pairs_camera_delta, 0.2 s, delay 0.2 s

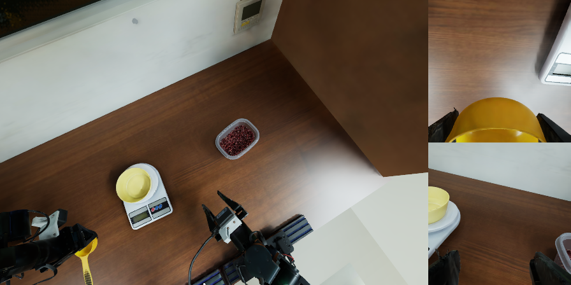R -5 168 530, -63 -65 41, 74 -67 7, 48. L -386 293 551, 19 27 94, 80 -60 1, 62. Camera 737, 0 -29 -96

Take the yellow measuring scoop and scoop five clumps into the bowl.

R: position x=-7 y=+7 z=-21 rotation rx=+3.0 ry=+6.5 rz=-1.8 grip=-1 | L: position x=+48 y=-45 z=-19 rotation rx=+2.8 ry=+2.4 rz=-11.3 grip=-41
